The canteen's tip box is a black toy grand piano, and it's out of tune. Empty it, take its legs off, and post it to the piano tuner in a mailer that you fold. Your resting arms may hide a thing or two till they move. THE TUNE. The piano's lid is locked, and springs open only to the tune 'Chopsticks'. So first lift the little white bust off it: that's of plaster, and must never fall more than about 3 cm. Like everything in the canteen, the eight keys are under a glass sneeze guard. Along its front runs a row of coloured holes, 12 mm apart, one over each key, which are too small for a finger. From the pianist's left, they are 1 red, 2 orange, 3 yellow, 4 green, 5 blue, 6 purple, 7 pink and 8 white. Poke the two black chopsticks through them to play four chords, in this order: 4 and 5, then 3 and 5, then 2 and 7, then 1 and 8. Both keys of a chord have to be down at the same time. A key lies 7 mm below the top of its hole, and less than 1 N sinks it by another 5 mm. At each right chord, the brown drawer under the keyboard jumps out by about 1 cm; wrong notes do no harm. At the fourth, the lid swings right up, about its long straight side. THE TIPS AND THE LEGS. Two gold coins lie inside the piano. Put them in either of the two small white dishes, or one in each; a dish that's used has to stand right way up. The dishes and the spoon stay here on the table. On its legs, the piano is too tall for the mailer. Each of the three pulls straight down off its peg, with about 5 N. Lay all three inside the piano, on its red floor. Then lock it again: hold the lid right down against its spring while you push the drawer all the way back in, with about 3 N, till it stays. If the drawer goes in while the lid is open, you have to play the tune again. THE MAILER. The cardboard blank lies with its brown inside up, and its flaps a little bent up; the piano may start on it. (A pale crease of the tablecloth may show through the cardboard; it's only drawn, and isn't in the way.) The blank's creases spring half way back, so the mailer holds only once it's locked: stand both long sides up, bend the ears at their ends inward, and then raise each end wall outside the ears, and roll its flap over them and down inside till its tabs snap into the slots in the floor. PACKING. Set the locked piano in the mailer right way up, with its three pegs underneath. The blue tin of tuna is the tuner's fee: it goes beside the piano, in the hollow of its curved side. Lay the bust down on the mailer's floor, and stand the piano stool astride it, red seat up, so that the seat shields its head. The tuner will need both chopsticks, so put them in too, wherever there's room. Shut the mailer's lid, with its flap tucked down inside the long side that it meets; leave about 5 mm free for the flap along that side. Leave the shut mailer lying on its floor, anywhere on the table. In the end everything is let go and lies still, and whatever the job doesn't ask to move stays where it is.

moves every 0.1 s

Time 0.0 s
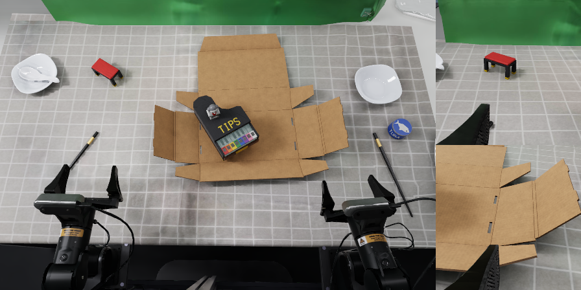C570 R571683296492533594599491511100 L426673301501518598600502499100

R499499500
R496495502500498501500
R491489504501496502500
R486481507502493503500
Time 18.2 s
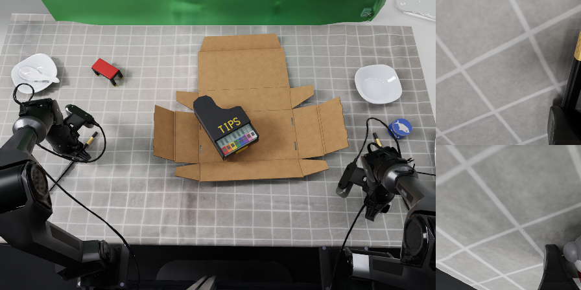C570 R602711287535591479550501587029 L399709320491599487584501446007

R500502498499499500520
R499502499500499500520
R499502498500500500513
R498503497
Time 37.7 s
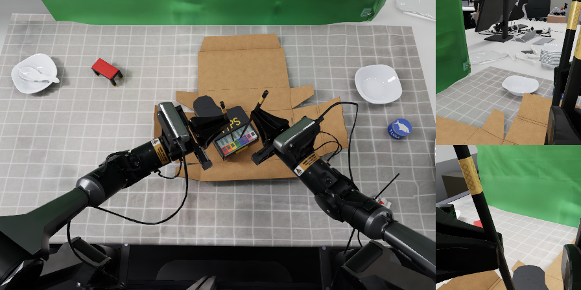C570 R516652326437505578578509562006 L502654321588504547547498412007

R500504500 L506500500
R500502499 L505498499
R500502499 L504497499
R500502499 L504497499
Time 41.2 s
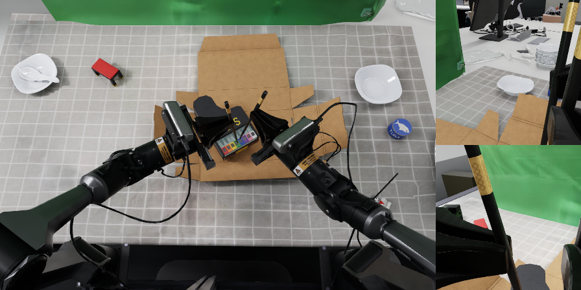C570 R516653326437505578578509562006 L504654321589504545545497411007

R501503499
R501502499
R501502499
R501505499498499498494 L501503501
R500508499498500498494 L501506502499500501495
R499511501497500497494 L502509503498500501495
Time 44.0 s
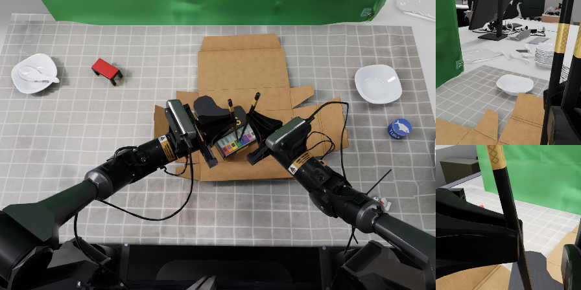C570 R514658327437510577578508563006 L505654322590503544544497410007

R505493498 L492491493502499500495
R504496499 L493495495501499501495
R503497499 L495500496
R503497499 L496502498
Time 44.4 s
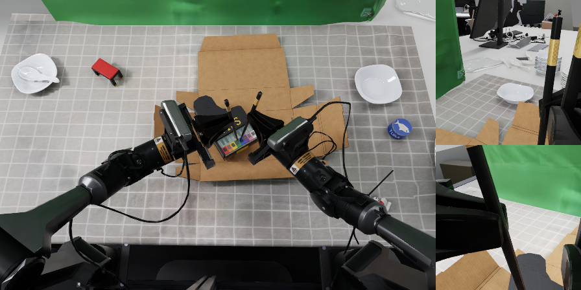C570 R515657327437509577578508562006 L504651321589500545545498411007

R503497499 L496504499
R503497499 L497505498
R502497498 L497505498
R502497498 L497505499
R503497499 L497505499
R502497498 L497505499
R502497498 L497505499
R502497498 L497505499
R502497498 L497504499
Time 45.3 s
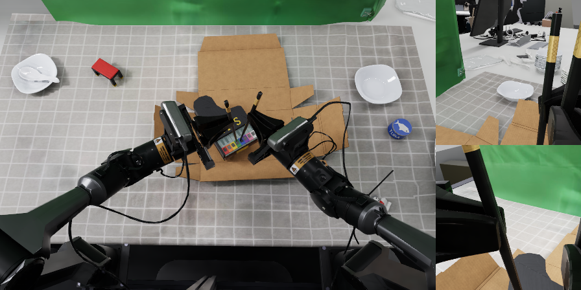C570 R515657327437510577578508562006 L503652321589502545545498411007

R502497498 L498502499
R502497498
R502498499
hold
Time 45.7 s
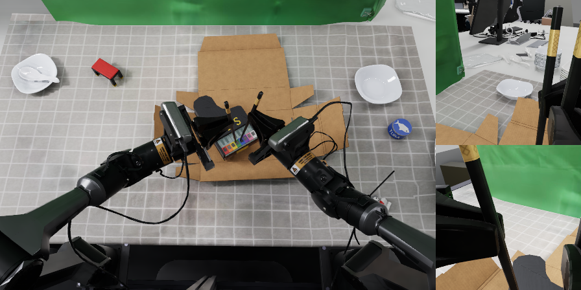C570 R515656326437509577578508562006 L503652320590502544545498410007

hold
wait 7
R500501500 L501503501
R499501500 L502506502499501500495
R499502500 L503509503498501501495
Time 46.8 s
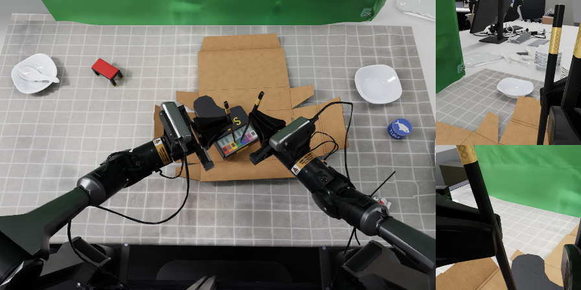C570 R515656326437509577578509562006 L503653321589503545545498411007

R499502500500500499494 L504510504
R498504501499500499494 L505510504498501501495
R497505502 L505510504
R497506502 L505507503499501500495
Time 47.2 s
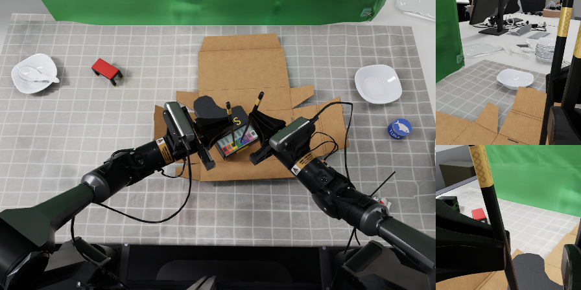C570 R515657326437510577578509562006 L504657321589506544545496411007

R496507502498500499494 L505506503499501500495
R496507502 L506505504
R496506502498500499494 L506505504499501500495
R496507503 L506505504
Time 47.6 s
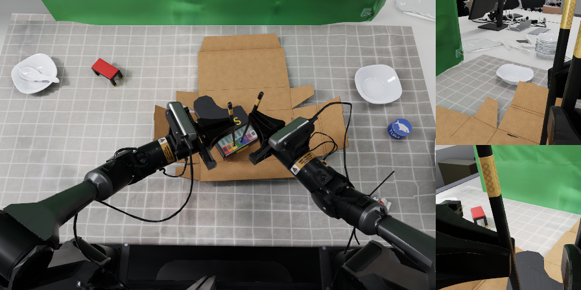C570 R515658327438511578578509562006 L504659322589508544544495411007

R496506502 L505502504
R496505502 L505502503
R496504502 L504502503
R496504502 L504502503
R497504502 L503502503
R497503502 L503502503
R497503502 L503502503
R496503502 L504502503
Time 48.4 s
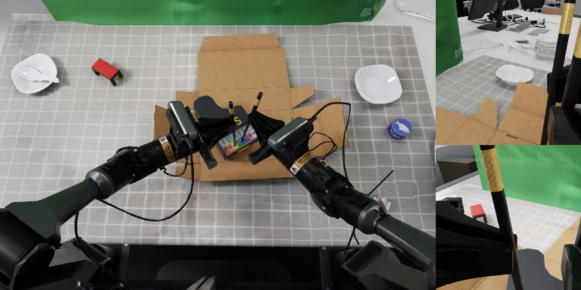C570 R515658327438511578578509561006 L505659322590508544544495410007

R496503502 L504502502
R497503502 L503502502
R497503502 L502502503
R497503502 L502502502
R496503501 L502502502
R496503501 L502502502
R497503502 L502502502
R496503502 L502502502
R496503502 L502502502
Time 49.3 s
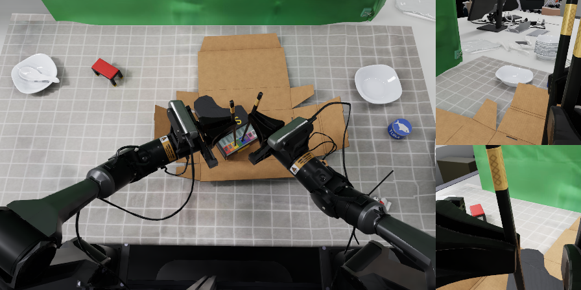C570 R515658327438511578578509561006 L505659323590507544544494410007

R497503502 L501502502
R497503502 L501502501
R497503502 L501502500
R496503501
R496503501
R497503502 L500502500
R497503502
R496503502
R496503502
R496503501 L500502500
R498501501500499499494 L496493496502498499495
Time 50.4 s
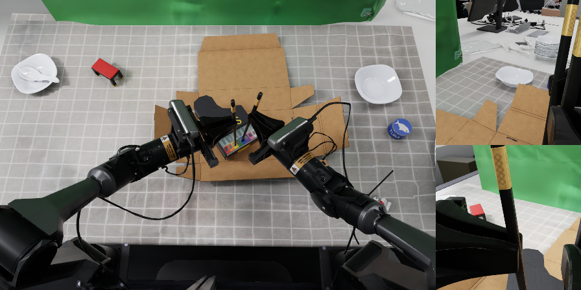C570 R515658327438511578578509561006 L505659323590507544544494410007

R499499501500498500494 L491485492505497496495
R499497501 L487479489507496494495
R500496501501498501494 L486475487507496492495
R500495501 L489476487506498492495
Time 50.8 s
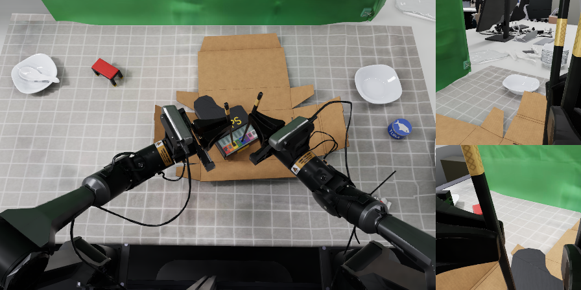C570 R515658327437511576577509563006 L503656321588503548548498412006

R501494501 L497480494504499494495
R501493501502498501494 L504485498502501495495
R501494501 L506488499501502496495
R500495501 L505491501500502497495
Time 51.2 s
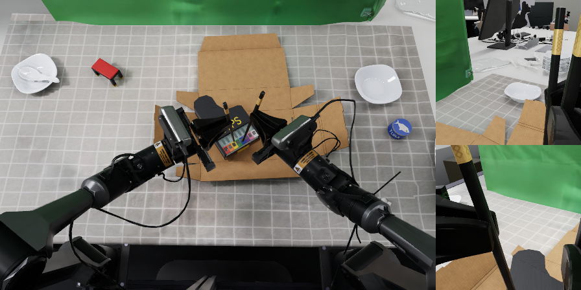C570 R516658327435511576576509564006 L502653321587499549549500413007

R499495501 L504495500499502497495
R499495501 L503496499499501497495
R499495501 L503498499499501498495
R499495501 L503497499
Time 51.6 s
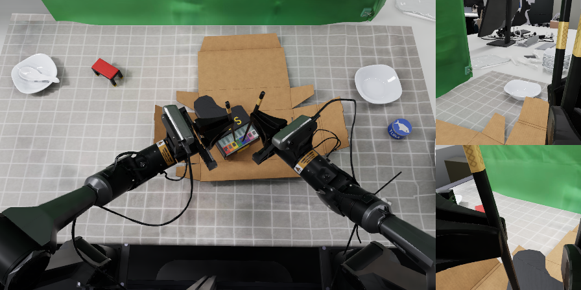C570 R516657327435511575576509564006 L504655322588500548548499412007

R499496501 L502496499
R499496501 L502493498500501497495
R499496501 L501492498500501497495
R499496501 L501492498500502497495
R499496501 L501492498500501497495
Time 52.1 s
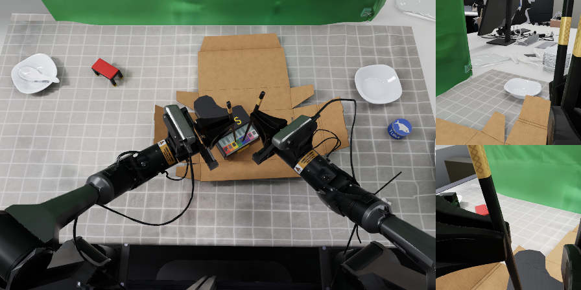C570 R516657327435511575576509564006 L504656322588501548548499412007

R499496501 L500492498500501497495
R499496501 L500492497500501497495
R499496501 L500492497500501497495
R499496501 L500492497500501497495
R499496501 L500492497500501497495
R499496501 L500492497500501497495
R499496501 L500492497500501497495
R499496501 L500492498
R499496501 L500493498
R499497501 L500494498
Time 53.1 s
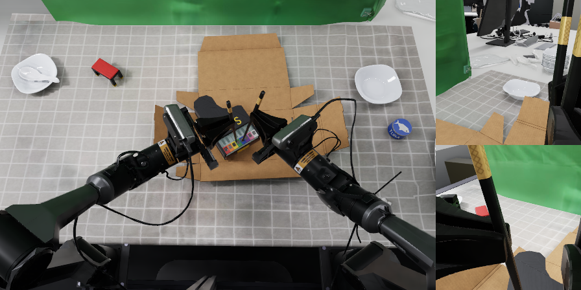C570 R516657327435510575576508564006 L504656322588500548548497412007

R499498501 L500494498
L500495498
L500495498
L500495498
L500495498
L500495498
L500496499
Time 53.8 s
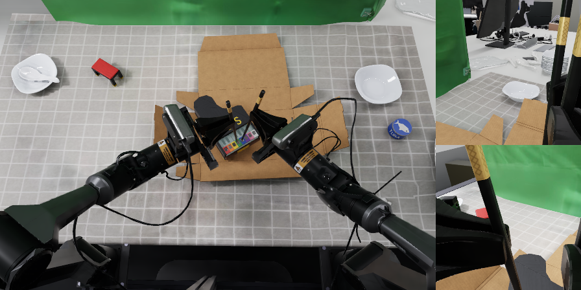C570 R516656327435509575576508565006 L504655322588499548548497412007

L500497499
hold
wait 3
R500501500 L502503501
R500502499 L503506502499501501495
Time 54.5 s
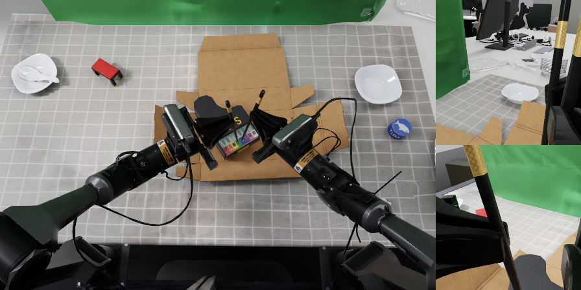C570 R516656327435509575576508565006 L504654322588498548548497412007

R499503499 L504509503498501502495
R499504499499500499494 L504511504498500502495
R499504499 L503511504498500502495
R499507501498500498494 L503512504498500502495
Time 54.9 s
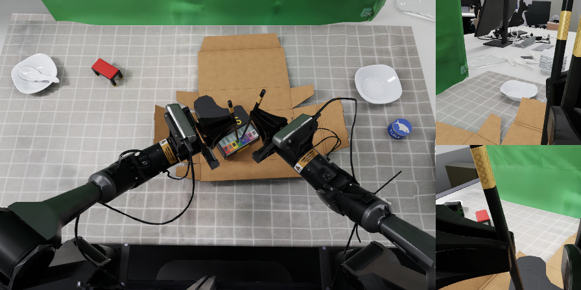C570 R516656327435509576576509564006 L505656322588500547547496412007

R497510501497499498494 L503511505498500502495
R497512502497499497494 L504511505498500502495
R496512502497499497494 L503510504
R497509501498500498494 L502508503
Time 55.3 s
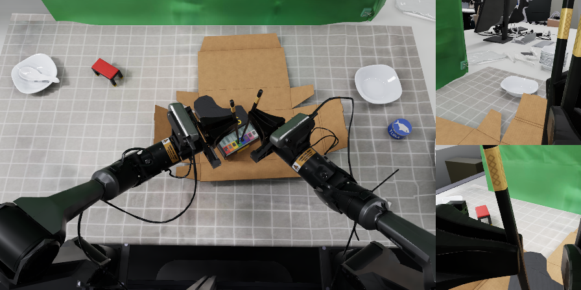C570 R515658328435510575576509565006 L506658323588501547547495412007

R498507500 L502507502
R499506500 L501507502
R499505500 L501506502
R499505499 L501507502
R499505499 L501507502
R499505499 L501506502
R499505499 L501506502
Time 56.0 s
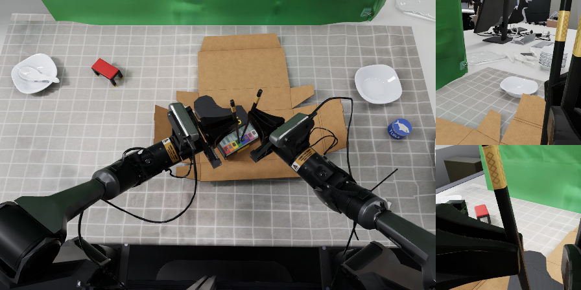C570 R515658328435511575576509564006 L506658323588501547547495412007

R499505499 L501507502
R500505500 L501506502
R500504500 L501506502
R500504500 L501507502
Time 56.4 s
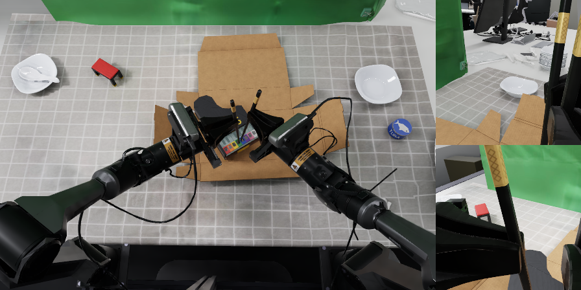C570 R515658328435511575576509564006 L506658323588501547547495412007

R500503500 L501507502
R500503500 L501506502
R500503500 L501506502
R500503500 L501507502
R500503500 L501507502
R501503500 L501506502
R500502500 L501506502
R500502499 L501507502
R501502500 L501506502
R501502500 L501506502
R501503500 L501509502498500502495
R500502500 L501512502497500503495
R500502499 L501511503498500503495
R501502499 L501511502498500503495
R501503500 L501511503498500503495
R501502500 L500510503498499502495
R501502500 L500509502498499502495
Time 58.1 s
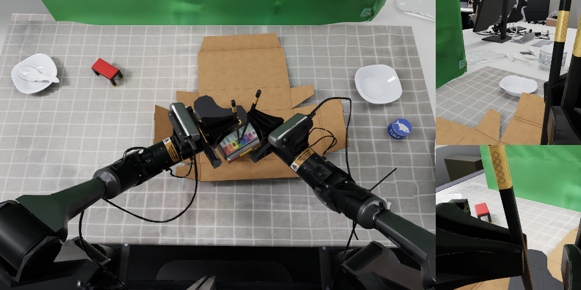C570 R515659328435511575576509564006 L506658323589502546546495412007

R501503500 L500509502498500502495
R501502500 L500509502498500502495
R500502499 L500509502498499502495
R500502499 L500509502
R501502500 L500509502
R501503500 L500509502
R501502500 L500509502
R501502500 L500508502
